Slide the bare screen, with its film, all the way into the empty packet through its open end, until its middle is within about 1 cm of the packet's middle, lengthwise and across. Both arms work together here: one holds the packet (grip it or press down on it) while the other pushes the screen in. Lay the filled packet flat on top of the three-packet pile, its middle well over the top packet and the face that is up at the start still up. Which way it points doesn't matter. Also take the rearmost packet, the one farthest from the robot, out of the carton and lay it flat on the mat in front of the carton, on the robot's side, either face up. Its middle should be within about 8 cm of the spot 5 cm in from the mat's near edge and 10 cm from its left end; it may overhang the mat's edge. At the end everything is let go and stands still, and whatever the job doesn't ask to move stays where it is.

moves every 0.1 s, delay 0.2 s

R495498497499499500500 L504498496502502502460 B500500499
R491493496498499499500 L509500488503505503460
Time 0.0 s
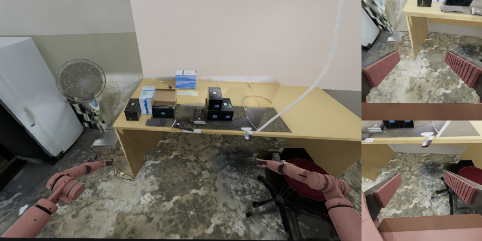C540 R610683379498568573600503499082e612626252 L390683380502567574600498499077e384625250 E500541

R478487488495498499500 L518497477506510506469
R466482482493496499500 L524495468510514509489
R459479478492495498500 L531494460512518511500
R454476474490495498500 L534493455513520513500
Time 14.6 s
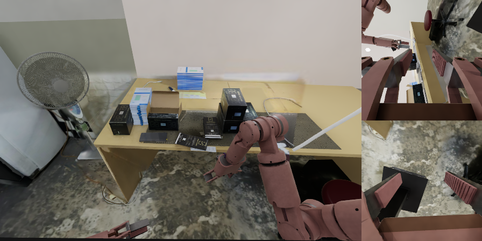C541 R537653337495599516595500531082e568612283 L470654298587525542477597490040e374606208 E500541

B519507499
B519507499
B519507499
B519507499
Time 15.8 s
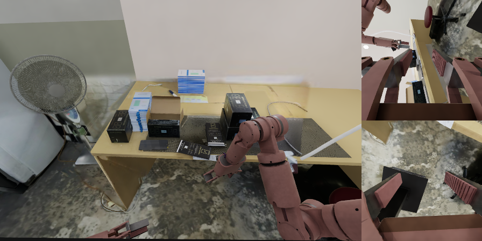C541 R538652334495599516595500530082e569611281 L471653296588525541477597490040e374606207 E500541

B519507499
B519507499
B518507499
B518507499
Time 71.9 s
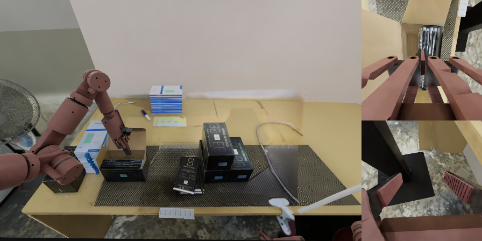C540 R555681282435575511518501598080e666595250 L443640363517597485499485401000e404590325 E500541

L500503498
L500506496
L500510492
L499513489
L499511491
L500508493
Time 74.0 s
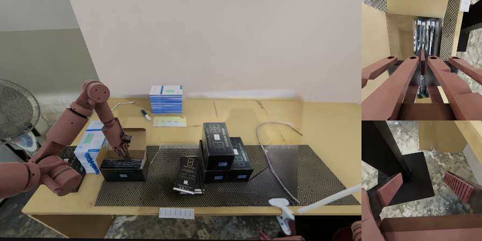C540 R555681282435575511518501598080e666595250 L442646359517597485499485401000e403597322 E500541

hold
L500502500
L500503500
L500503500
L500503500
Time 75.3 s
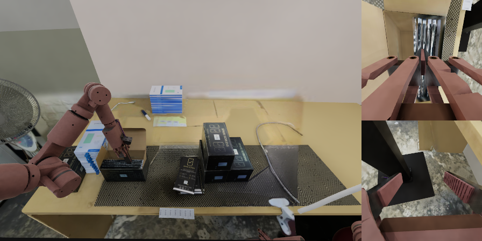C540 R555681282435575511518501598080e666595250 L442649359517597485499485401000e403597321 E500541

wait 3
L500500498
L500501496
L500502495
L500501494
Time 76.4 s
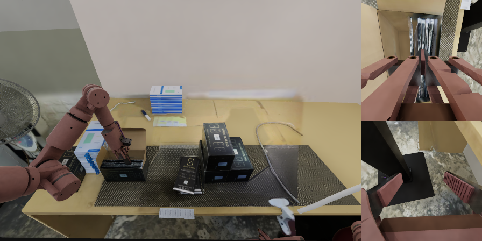C540 R555681282435575511518501598080e666595250 L442649357517597485499485401000e403599320 E500541

L500495500
L500491500
L500494500
hold
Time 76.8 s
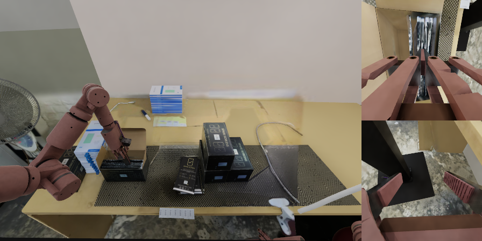C540 R555681282435575511518501598080e666595250 L441647356516598485499485401000e403599320 E500541

hold
hold
L501500503
L500501506
L500501511
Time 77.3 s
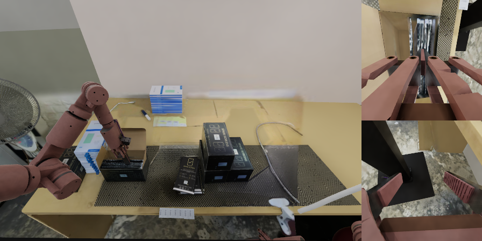C540 R555681282435575511518501598080e666595250 L442647357516597485499485401000e403597321 E500541

L501500515
L500500511
L500500507
L500500504
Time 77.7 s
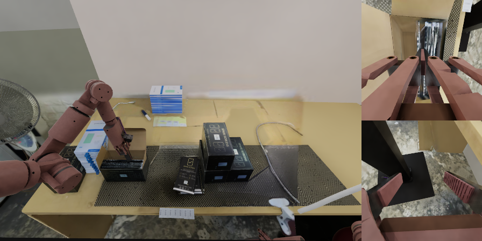C540 R555681282435575511518501598080e666595250 L443647362517597485499485401000e404595323 E500541

hold
hold
hold
L500501500
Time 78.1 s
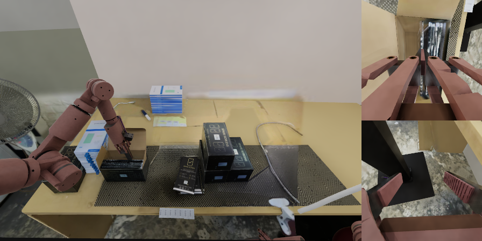C540 R555681282435575511518501598080e666595250 L443647362517597485499485401000e404594324 E500541

L500502500
hold
L500502500
L500503500
L500502499
L500502499
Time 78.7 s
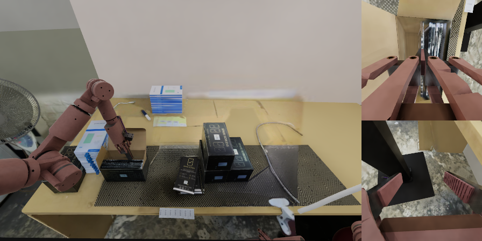C540 R555681282435575511518501598080e666595250 L443647363517597485499485401000e404594324 E500541

L500503500
hold
hold
L500502500
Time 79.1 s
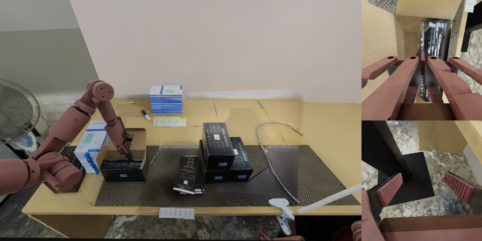C540 R555681282435575511518501598080e666595250 L443648362517597485499485401000e403594323 E500541

L500502500
L500502500
L500503500
L500503500
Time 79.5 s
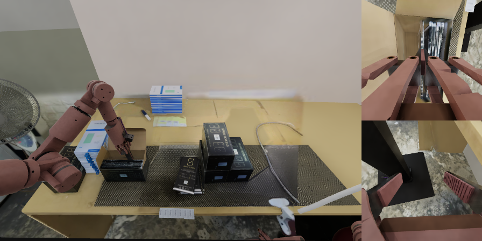C540 R555681282435575511518501598080e666595250 L443649362517597485499485401000e403594323 E500541

L500500500
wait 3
L500502502
L500502503
L500501502
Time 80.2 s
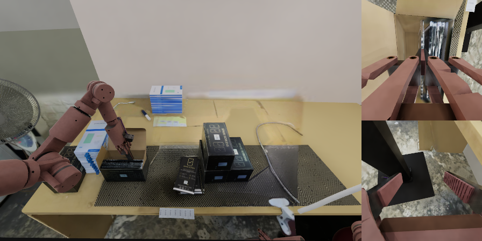C540 R555681282435575511518501598080e666595250 L443649363517597485499485401000e403594323 E500541

L500502502
L500502501
hold
L499498500
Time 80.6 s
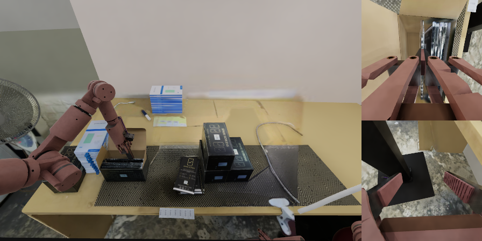C540 R555681282435575511518501598080e666595250 L443649364517597485499485401000e403593324 E500541

L499494500
L500496501500500500516
L501499502500500500516
L500500501500500500514
hold
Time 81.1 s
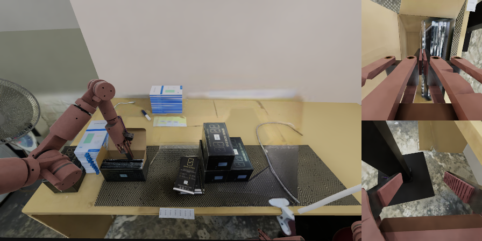C540 R555681282435575511518501598080e666595250 L443648364517597485499485401014e404593324 E500541

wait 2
L500499501
L500498500
L500497500
L500497500
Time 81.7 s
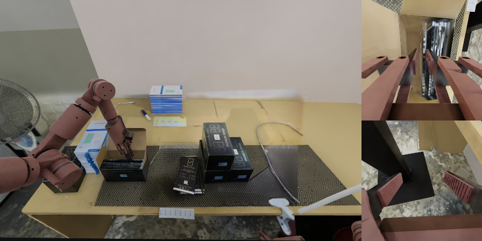C540 R555681282435575511518501598080e666595250 L443648364517597485499485401016e404593324 E500541

hold
hold
hold
hold
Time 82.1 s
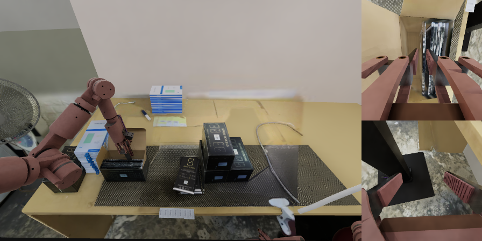C540 R555681282435575511518501598080e666595250 L443647364517597485498485401016e404593324 E500541

L500500499
L500500497
L500501496500500500485
L500501495500500500485
L500500497500500500494
hold
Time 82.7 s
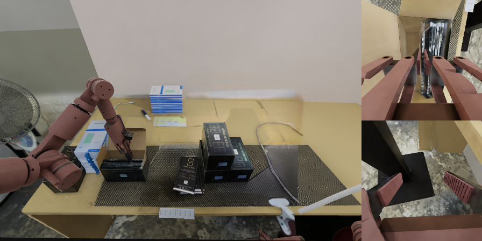C540 R555681282435575511518501598080e666595250 L442647363517597485499485401000e403593324 E500541

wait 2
L499501500
L499503500
L500502500
L500502500
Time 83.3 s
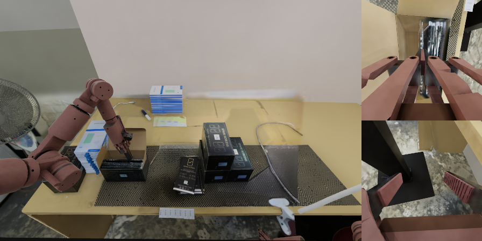C540 R555681282435575511518501598080e666595250 L442647362517597485499485401000e403594324 E500541

L500502500
hold
L500502500
L500503500
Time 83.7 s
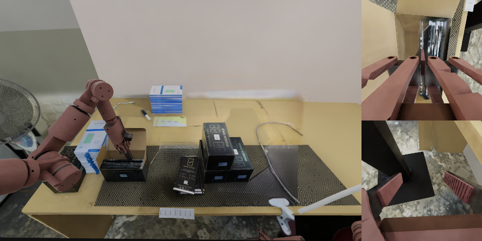C540 R555681282435575511518501598080e666595250 L442647362517597485499485401000e403594323 E500541

hold
L500502500
L500502500
hold
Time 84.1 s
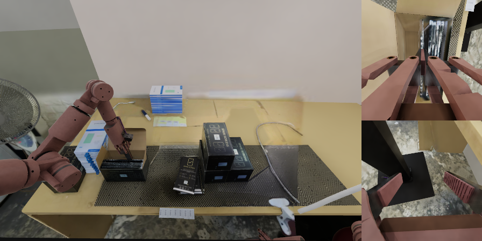C540 R555681282435575511518501598080e666595250 L442648363517597485499485401000e403594323 E500541

L500502500
L500503500
L500503500
L500500500
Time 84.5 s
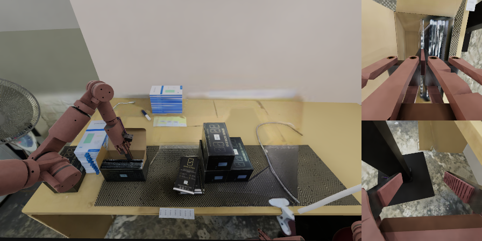C540 R555681282435575511518501598080e666595250 L442649363517597485499485401000e403594323 E500541

L500500500
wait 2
L500501501
L500502503
L500502504
L499502504
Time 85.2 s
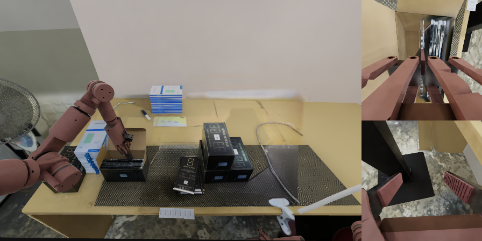C540 R555681282435575511518501598080e666595250 L442649364517597485499485401000e403594323 E500541

L499502501
hold
L500498500
L500494500
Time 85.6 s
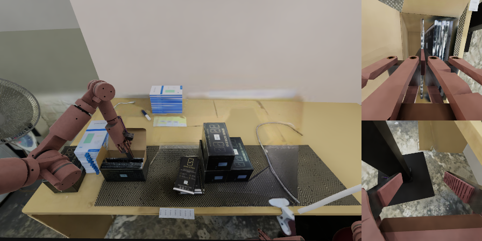C540 R555681282435575511518501598080e666595250 L443649365517597486499486401000e403593324 E500541

L500496501500500500516
L500499502500500500516
L500500501500500500514
hold
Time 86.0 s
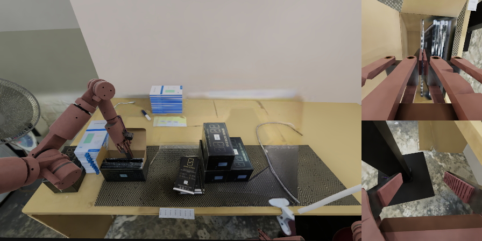C540 R555681282435575511518501598080e666595250 L442648365517597485499485401014e403593324 E500541

hold
hold
L500501500501500500500
L499501499502500500500
L499502499
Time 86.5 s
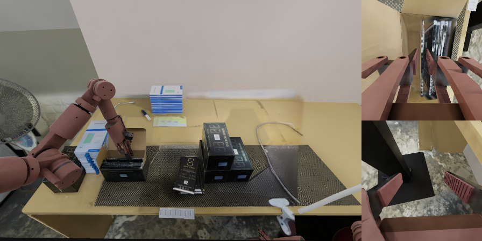C540 R555681282435575511518501598080e666595250 L443648365517597486498486401016e403593324 E500541

L500503499
L500502500
L500502500
L500502499
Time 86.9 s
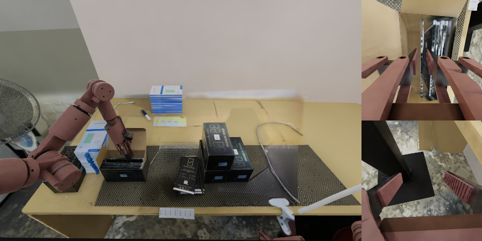C540 R555681282435575511518501598080e666595250 L442649364517598486499486401016e403594324 E500541

L500503499
L499503500
L499502500
L500502500
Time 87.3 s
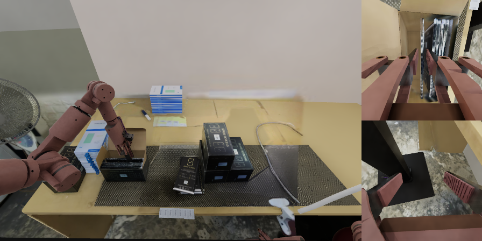C540 R555681282435575511518501598080e666595250 L442650364517598486499486401016e403594323 E500541

L500502500
L500503499
L500503499
L499502500
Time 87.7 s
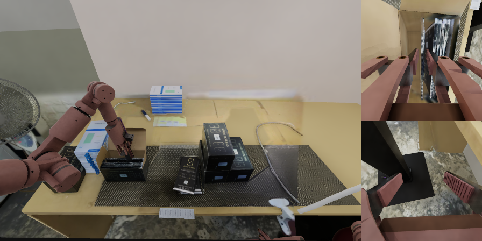C540 R555681282435575511518501598080e666595250 L442650364517598486499486401016e403594323 E500541

L500502500
L500502499
L500502499
L500503500
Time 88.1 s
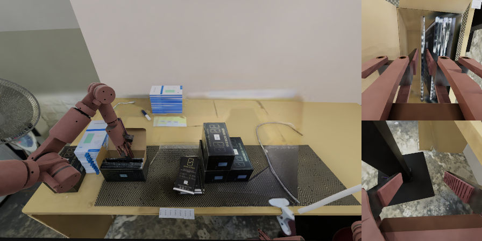C540 R555681282435575511518501598080e666595250 L442651364517598486499486401016e403595323 E500541

L500502500
L499502500
L499503500
L500502499
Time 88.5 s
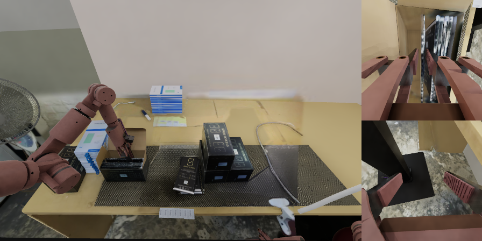C540 R555681282435575511518501598080e666595250 L442652364517598486499486401016e402595323 E500541

L500502499
L500502500
L500502500
hold
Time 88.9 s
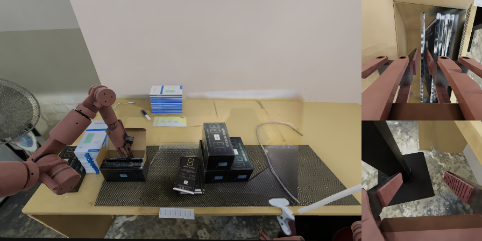C540 R555681282435575511518501598080e666595250 L442653364517598486499486401016e402596322 E500541

hold
hold
hold
hold
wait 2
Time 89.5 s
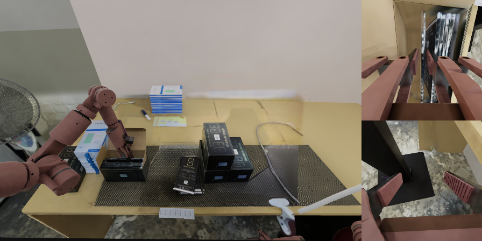C540 R555681282435575511518501598080e666595250 L442653364517598486499486401016e402596322 E500541

L500500500500500500485
L500500500500500500485
L500501500500500500494
L500501500500500500494
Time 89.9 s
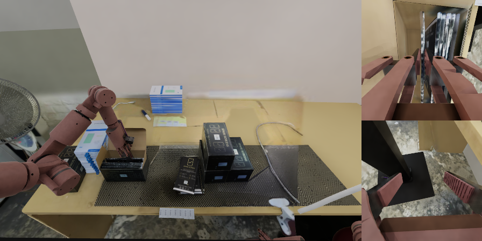C540 R555681282435575511518501598080e666595250 L442653364517598487499487401007e402596322 E500541

L500500500500500500494
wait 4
L500497500501500500494
L500493499502500500494
L500483499504500500494
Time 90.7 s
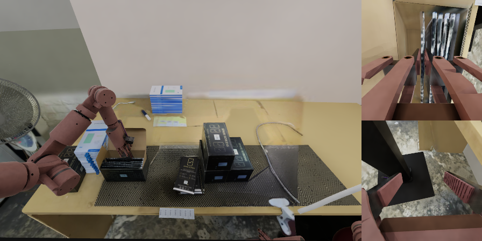C540 R555681282435575511518501598080e666595250 L442653364517598487499487401007e402596322 E500541

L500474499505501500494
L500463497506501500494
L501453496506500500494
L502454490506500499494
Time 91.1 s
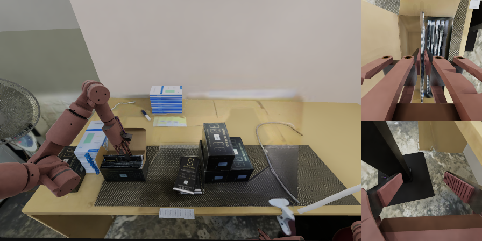C540 R555681282435575511518501598080e666595250 L442639362516599495498495400007e404596322 E500541

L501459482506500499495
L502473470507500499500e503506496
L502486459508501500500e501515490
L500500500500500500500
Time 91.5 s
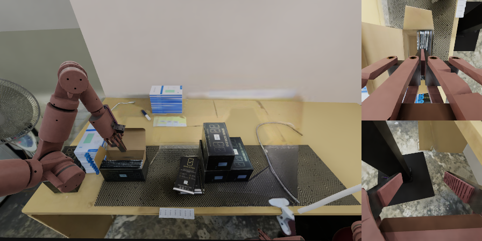C540 R555681282435575511518501598080e666595250 L442624352517598505499505400000e407594323 E500541

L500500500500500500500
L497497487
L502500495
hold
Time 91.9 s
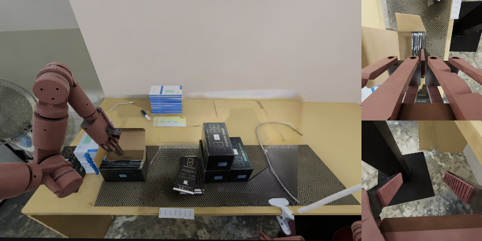C540 R555681282435575511518501598080e666595250 L443623349518598506499506400000e406596322 E500541

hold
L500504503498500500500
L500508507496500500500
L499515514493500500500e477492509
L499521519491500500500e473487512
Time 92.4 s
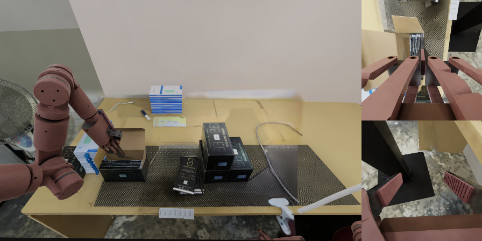C540 R555681282435575511518501598080e666595250 L443626351518598501499501400000e404595323 E500541

L497526521490500501500
L498528522490500501500
L499522518493499500500
L499517512496499500500
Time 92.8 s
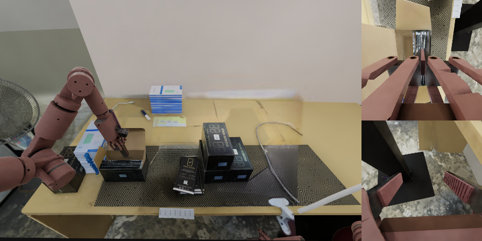C540 R555681282435575511518501598080e666595250 L443636359517598488498488401000e399591326 E500541

L499511507
L499506503
L500503501
hold
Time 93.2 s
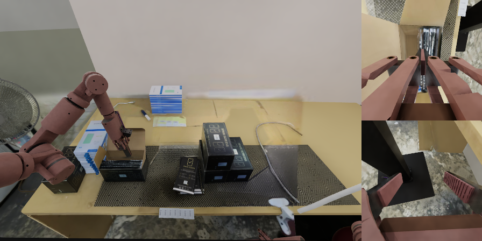C540 R555681282435575511518501598080e666595250 L443641362517597485498485401000e398589327 E500541

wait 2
L500502499
L500503498
L500507494
L500510491
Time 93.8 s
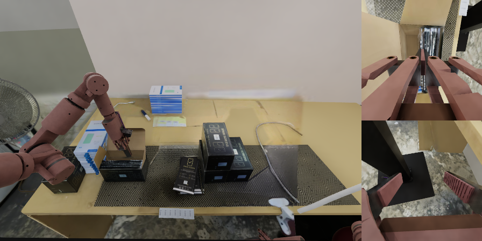C540 R555681282435575511518501598080e666595250 L443642362517597485498485401000e398590327 E500541

L499510490
L499509491
L500507494
L500505496
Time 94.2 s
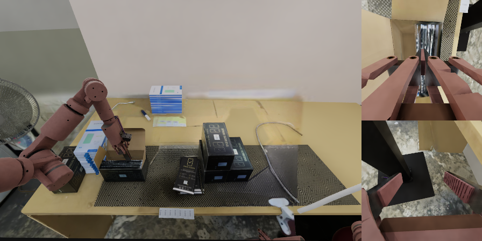C540 R555681282435575511518501598080e666595250 L442646359517597485498485401000e397594324 E500541

L500502498
hold
hold
hold
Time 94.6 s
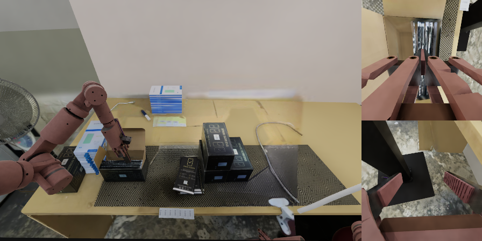C540 R555681282435575511518501598080e666595250 L442647358517597485498485401000e397595323 E500541

L500502500
L500503500
hold
L500501500
L500502500
hold
L499502499
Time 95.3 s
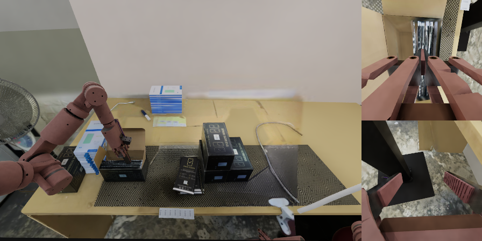C540 R555681282435575511518501598080e666595250 L442648358517597485499485401000e396595323 E500541

L500502500
hold
L500502500
L500503500
